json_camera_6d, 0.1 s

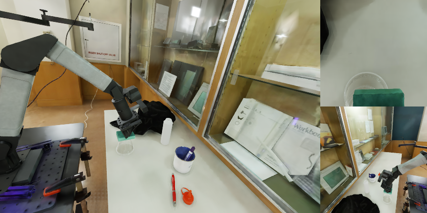R -174 140 638, 23 80 55, 45 41 -79, 48. Camera 527, 13 -90 -41
{"arm": {"position": [-0.174, 0.140, 0.638], "rotation": [0.861, -0.431, 0.270, 0.454, 0.412, -0.790], "gripper": 0.048}}

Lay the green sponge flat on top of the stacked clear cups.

{"arm": {"position": [-0.174, 0.134, 0.654], "rotation": [0.900, -0.408, 0.153, 0.338, 0.433, -0.835], "gripper": 0.045}}
